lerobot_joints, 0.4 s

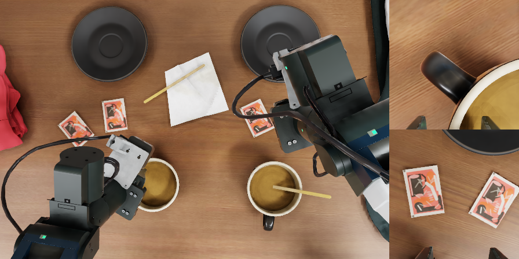R joints 25 101 82 -56 2 6, 347 -89 152, 24 7 -97, 32 -95 1, 34. L joints -8 73 29 -21 8 19, 254 186 58, 39 -22 -89, -48 -88 0, 33. Camera 265 32 718, 10 7 -99, 1 -100 -6
{"right_j1.pos": 24.9, "right_j2.pos": 100.8, "right_j3.pos": 81.8, "right_j4.pos": -56.4, "right_j5.pos": 2.3, "right_j6.pos": 6.3, "right_grip.pos": 37, "left_j1.pos": -8.3, "left_j2.pos": 72.6, "left_j3.pos": 28.6, "left_j4.pos": -21.4, "left_j5.pos": 8.5, "left_j6.pos": 19.0, "left_grip.pos": 36}

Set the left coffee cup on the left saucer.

{"right_j1.pos": 24.9, "right_j2.pos": 100.8, "right_j3.pos": 81.8, "right_j4.pos": -56.4, "right_j5.pos": 2.3, "right_j6.pos": 6.3, "right_grip.pos": 38, "left_j1.pos": -8.3, "left_j2.pos": 73.2, "left_j3.pos": 28.8, "left_j4.pos": -21.1, "left_j5.pos": 8.5, "left_j6.pos": 19.0, "left_grip.pos": 0}
